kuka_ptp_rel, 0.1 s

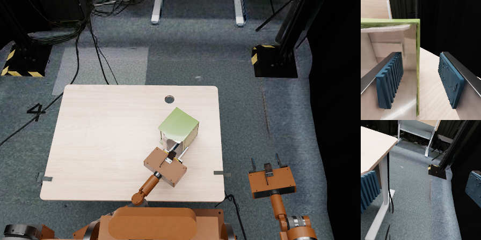R joints 71 -68 -80 -130 16 42 -7, 381 -393 146, 93 0 -36, 10 -96 27, 88. L joints -84 -91 151 -95 73 27 -69, 450 -53 106, 80 -58 -12, -59 -81 1, 37. Camera -37 -47 1274, 47 0 -88, 1 -100 0

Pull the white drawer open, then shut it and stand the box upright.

L: PTP_REL {A1 0.57, A2 1.60, A3 1.38, A4 -3.20, A5 -1.05, A6 1.69, A7 1.64}
L: GRIP(37.3)
